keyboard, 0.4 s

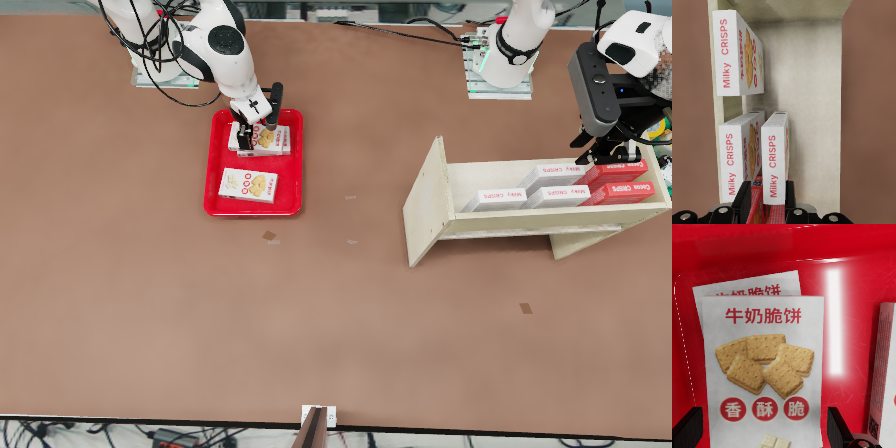R -228 991 597, -3 100 -2, -11 -2 -99, 89. L 399 573 318, -2 100 -5, -3 4 100, 29. Camera 1045, 0 95 32, 100 -1 0

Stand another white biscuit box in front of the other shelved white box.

-
